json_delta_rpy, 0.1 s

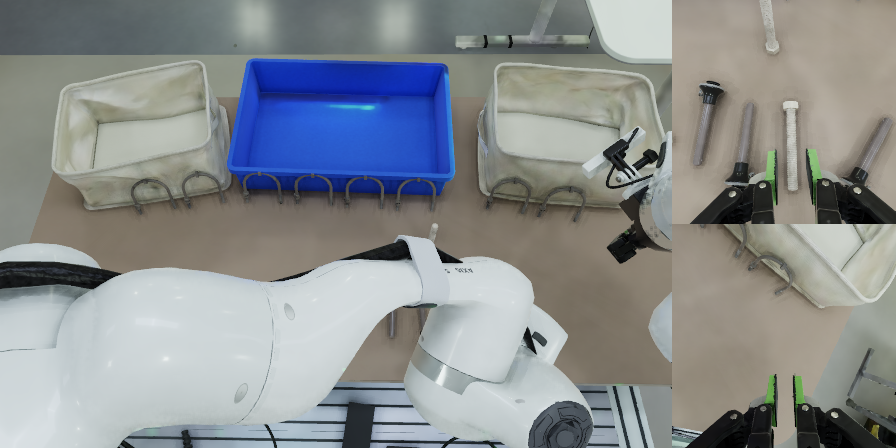R 367 -409 190, 39 -23 -89, 47 -78 41, 16. L 277 -176 47, 61 7 -79, 11 -99 -1, 28. Camera -1 0 853, 49 3 -87, 2 -100 -2

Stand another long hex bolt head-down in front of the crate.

{"right": {"grip": 0.20}, "left": {"position": {"x": -2.5, "y": -1.4, "z": -0.2}, "rotation": {"roll": -0.4, "pitch": 0.5, "yaw": -0.2}}}
